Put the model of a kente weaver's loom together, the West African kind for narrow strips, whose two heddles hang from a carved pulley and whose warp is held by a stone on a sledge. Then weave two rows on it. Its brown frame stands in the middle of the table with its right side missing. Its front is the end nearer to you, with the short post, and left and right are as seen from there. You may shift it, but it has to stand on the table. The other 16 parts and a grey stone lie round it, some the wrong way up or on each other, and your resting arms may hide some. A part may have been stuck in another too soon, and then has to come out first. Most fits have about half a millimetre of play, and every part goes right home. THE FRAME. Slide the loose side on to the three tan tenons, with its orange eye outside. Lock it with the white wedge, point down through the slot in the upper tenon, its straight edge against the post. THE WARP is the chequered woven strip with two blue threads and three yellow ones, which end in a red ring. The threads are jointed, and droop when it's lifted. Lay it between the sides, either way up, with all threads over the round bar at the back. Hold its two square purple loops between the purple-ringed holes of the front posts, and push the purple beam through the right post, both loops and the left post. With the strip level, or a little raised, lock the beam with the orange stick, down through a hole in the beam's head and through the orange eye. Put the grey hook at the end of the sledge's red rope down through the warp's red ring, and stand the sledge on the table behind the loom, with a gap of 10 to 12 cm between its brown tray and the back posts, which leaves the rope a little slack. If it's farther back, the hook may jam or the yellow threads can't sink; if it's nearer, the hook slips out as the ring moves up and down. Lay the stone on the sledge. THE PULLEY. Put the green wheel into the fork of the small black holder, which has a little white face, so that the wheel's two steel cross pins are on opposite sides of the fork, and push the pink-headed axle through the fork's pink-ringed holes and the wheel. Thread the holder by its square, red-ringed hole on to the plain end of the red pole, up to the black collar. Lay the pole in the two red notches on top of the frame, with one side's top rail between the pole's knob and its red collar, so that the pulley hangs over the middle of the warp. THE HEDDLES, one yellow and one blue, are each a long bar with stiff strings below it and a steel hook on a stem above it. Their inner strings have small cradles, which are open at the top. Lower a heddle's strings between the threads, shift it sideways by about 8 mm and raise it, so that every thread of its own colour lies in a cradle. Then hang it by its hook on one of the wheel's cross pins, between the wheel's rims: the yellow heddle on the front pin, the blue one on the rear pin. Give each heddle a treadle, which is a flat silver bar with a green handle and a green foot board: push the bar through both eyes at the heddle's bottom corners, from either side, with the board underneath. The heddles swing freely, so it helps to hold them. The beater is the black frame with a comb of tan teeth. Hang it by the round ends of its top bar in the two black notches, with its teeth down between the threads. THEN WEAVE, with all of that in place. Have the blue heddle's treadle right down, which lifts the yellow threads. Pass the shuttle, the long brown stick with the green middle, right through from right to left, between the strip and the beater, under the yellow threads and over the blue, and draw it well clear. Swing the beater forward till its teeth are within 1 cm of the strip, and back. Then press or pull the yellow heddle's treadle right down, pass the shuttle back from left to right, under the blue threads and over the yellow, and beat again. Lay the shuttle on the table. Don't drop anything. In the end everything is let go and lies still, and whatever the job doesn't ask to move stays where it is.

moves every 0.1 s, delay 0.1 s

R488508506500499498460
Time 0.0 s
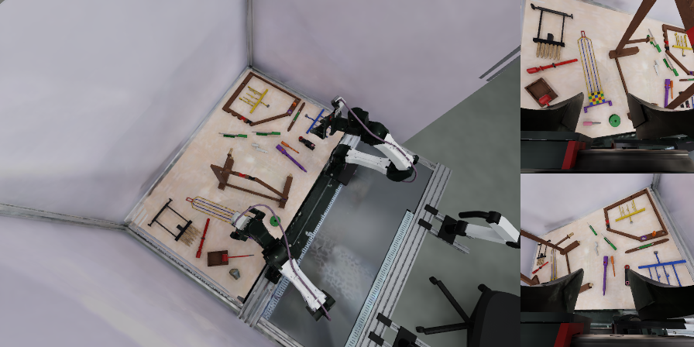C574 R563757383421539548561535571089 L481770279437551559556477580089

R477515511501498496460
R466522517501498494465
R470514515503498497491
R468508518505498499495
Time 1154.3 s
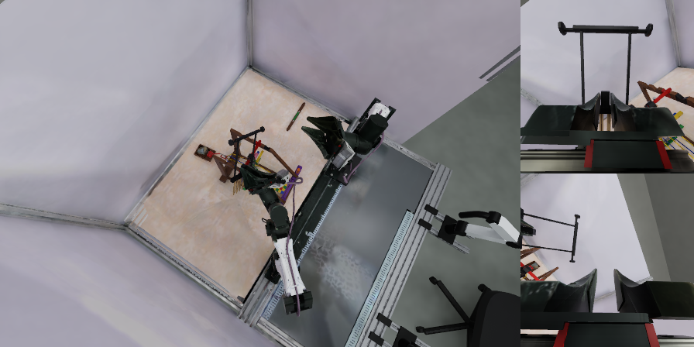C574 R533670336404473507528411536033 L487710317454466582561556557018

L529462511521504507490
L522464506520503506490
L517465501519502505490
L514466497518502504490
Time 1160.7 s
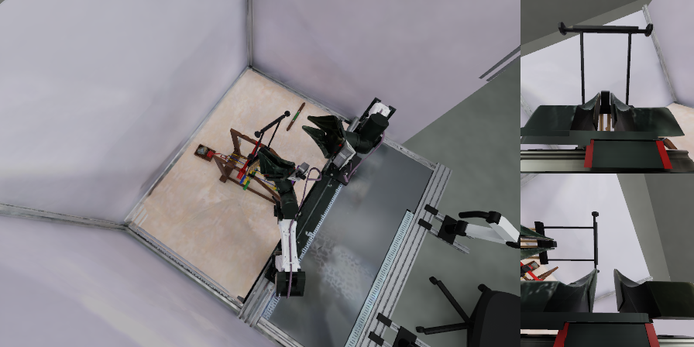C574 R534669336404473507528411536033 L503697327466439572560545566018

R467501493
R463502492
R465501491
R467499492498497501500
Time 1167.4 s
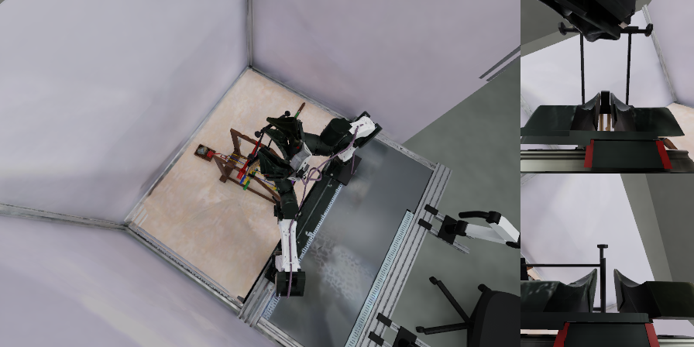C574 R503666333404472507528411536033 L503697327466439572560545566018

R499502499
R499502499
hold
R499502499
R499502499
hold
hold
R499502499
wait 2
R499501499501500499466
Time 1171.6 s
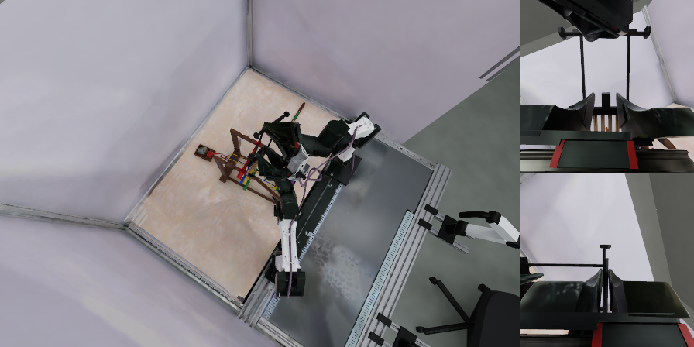C574 R502668332403475507526410534011 L503697327467439572560545566042

R503497502
R503497502
R503497502
R503497502
R503497502
R503497502
R503497502
R502497502
R502497502
R502497502
R502497502
R502498501
R502498501 L504508490
R502498501 L509515480
R502498502 L511522469499501500500
R502498501 L510520462499500500500
R502498501 L500517458497501501500
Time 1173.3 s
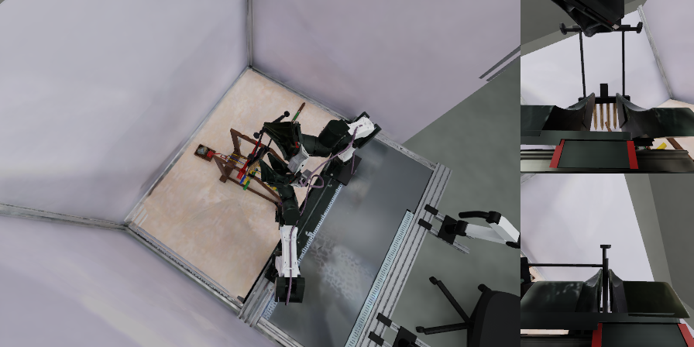C574 R502667332404474507526410534011 L506702321469440574561547564042

R502498501 L494516457494502502500
R502498501 L492516468491502502500
R502498501 L490519474487505503500
R502498501 L490526481482507503500
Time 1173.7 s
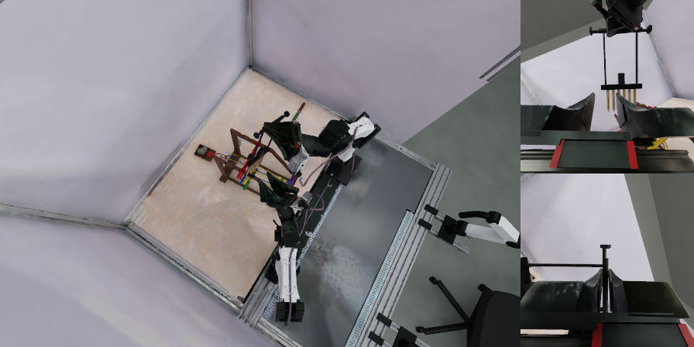C574 R502667332404474507526410534011 L505701303470437572559547565042

R502498501 L487534483478509503500
R502498501 L494534495479510501500
R500505498503497498490 L495537497478513500500
R499512494507495496490 L495540497476515499500
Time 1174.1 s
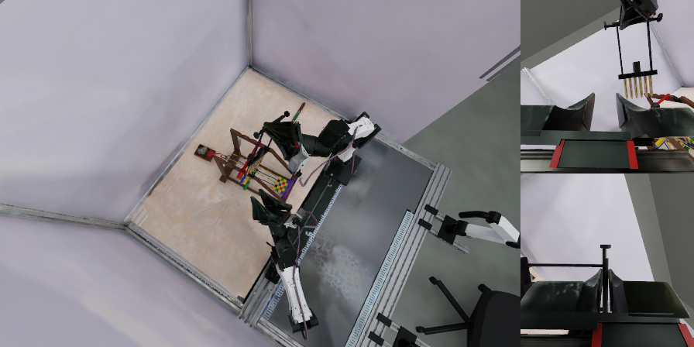C574 R502667332404474507526410534011 L499703290474443578555557561042

R498518490510493494490 L491537487477514499500
R496524486514491491490 L495540487479517499500
R493529482517489489490 L503547495478522499500
R491529482518490489490 L506548503480523497500
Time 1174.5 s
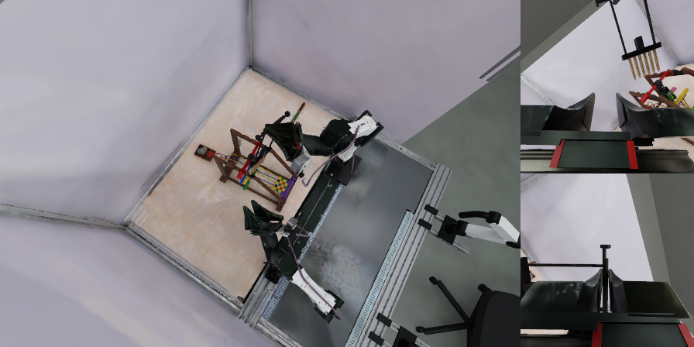C574 R503670331403477501523408531011 L492711282476457587552570549042

R491532482518490489490 L509550507481522498500
R491531482518490489490 L510547510483521500500
R492532482518490489490 L504551510483517501500
R495525486514492491490 L497540507488511499500
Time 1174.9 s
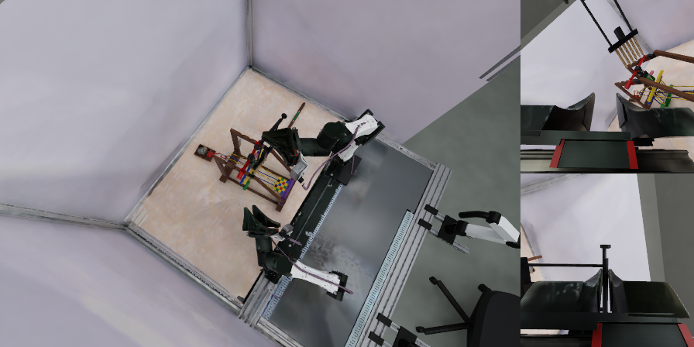C574 R501676327402485491513403520011 L493724283492474596557578526042

R495525486514492491490 L495540507488509500500
R496526486515491490490 L494542508488508502500
R495529486516491489490 L490550509486507503500
R496526489514492491490 L488543507489504500500
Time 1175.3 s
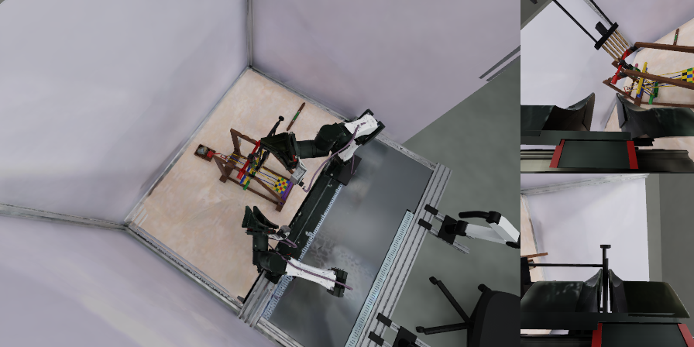C574 R500681324402492484506401511011 L494734285503485599555583510042

R497520492510494493490 L488546511489503498500
R498515494507496495490 L491550514489503498500
R499512496506497496490 L492554517488504498500
R499510497505498497490 L491548514489502497500
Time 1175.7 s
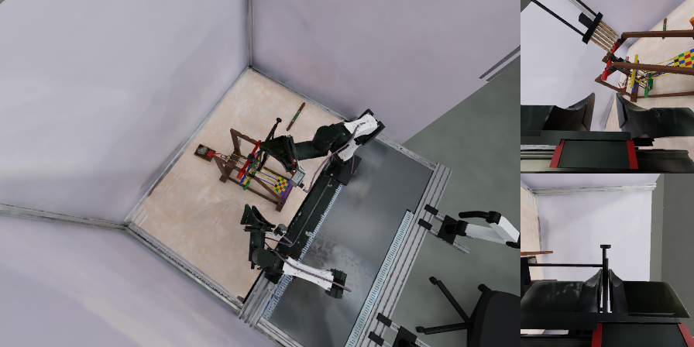C574 R500684322402498479501400504011 L493744287510495599551586500042

R499509497505498497490 L489544513491499496500
R499509498504499497490 L490538512493497497500
R499509498504499497490 L492535512494497497500
R499508498504499498490 L492532510495497497500
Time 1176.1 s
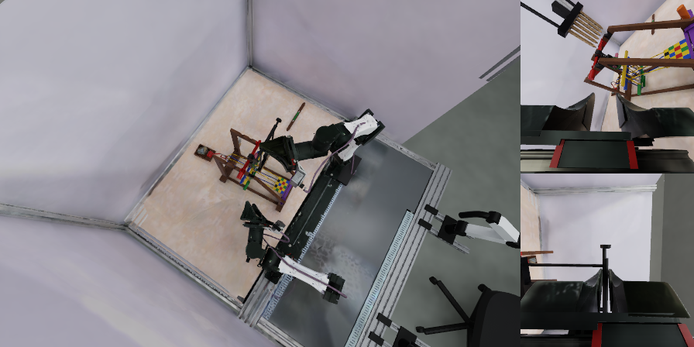C574 R500685322402498479501400504011 L493753292513501599550586492042

R499508498504499498490 L491528508495497497500
R499508498504499498490 L492524507496497497500
R499508498503499498490 L493521507496497497500
R499508498503499498490 L494520507497497497500
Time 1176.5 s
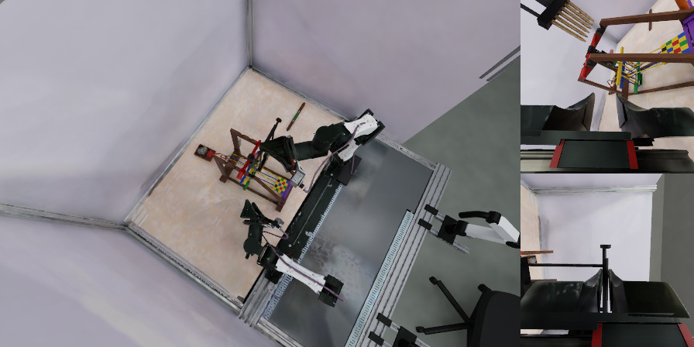C574 R500685322402499479501400503011 L492759294513504599551586490042

R499507498503499498490 L494518506497498498500
R500506498503499498490 L494518506497498498500
R500505498502499498490 L494514505498498498500
R500505498502499498490 L495512504498498498500
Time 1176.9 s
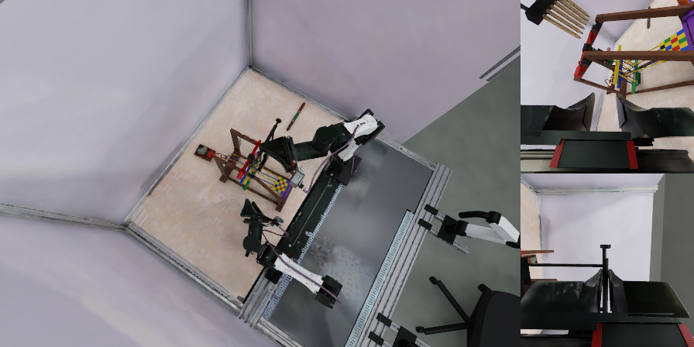C574 R500685322402499479500400502011 L492762295513505599551585489042

R500505498502499498490 L495510502498498498500
R500505499502499498490 L495508502498498498500
R500505499 L496508502498498498500
R500504499 L496509501498498498500
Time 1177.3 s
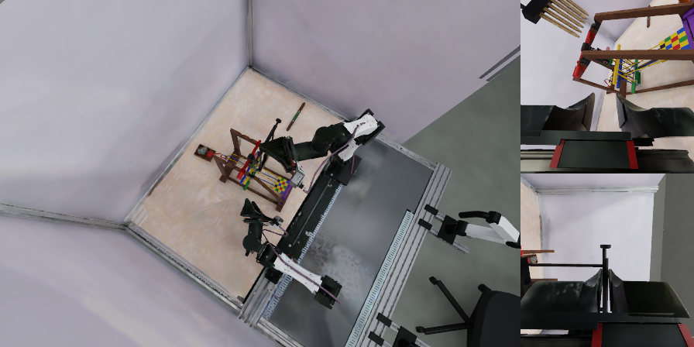C574 R500686322402500479500400502011 L492763296512506599551586489042

R500503499 L496509501498498497500
R500503499 L496508501498498497500
R500503499 L496509501498498497500
R500503499 L496509501498498497500
R500502499 L496508501498499497500
R500502499 L496509501498499497500
R500502499 L497508501498499497500
R500502499 L497508501498499497500
R500502499 L497508501498499497500
R500502499 L497508501498499497500
